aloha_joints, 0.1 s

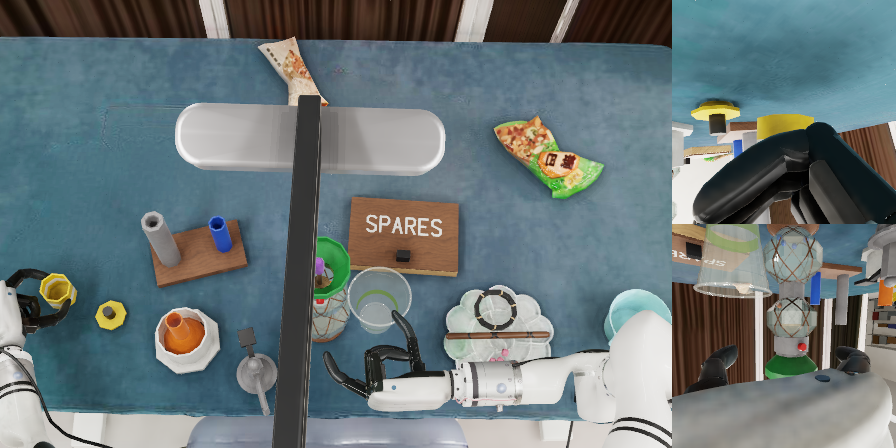R joints 53 -85 -16 -69 -130 87 -84, 310 -55 181, 83 49 -26, -51 86 -1, 99, tips -2 74 140, -10 163 144, -18 70 92, -34 75 80, -51 77 69. L joints -18 -90 -11 -77 47 72 -12, 412 418 65, 62 -59 -52, 74 66 13, 43, tips -1 94 124, 16 132 147, 20 69 88, 37 74 78, 53 77 69. Camera 7 -18 1209, 42 0 -91, 0 -100 0
[-0.318, -1.570, -0.199, -1.343, 0.816, 1.251, -0.209, 0.42, -0.001, 0.094, 0.124, 0.016, 0.132, 0.147, 0.020, 0.069, 0.088, 0.037, 0.074, 0.078, 0.053, 0.077, 0.069, 0.922, -1.487, -0.273, -1.206, -2.269, 1.514, -1.472, 0.95, -0.002, 0.074, 0.140, -0.010, 0.163, 0.144, -0.018, 0.070, 0.092, -0.034, 0.075, 0.080, -0.051, 0.077, 0.069]

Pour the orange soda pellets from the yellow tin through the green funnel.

[-0.319, -1.561, -0.211, -1.325, 0.785, 1.193, -0.242, 0.27, 0.000, 0.093, 0.124, 0.016, 0.132, 0.147, 0.020, 0.069, 0.088, 0.037, 0.074, 0.078, 0.053, 0.077, 0.069, 0.922, -1.487, -0.273, -1.206, -2.269, 1.514, -1.472, 0.99, -0.002, 0.074, 0.140, -0.010, 0.162, 0.144, -0.018, 0.070, 0.092, -0.034, 0.075, 0.080, -0.051, 0.077, 0.069]
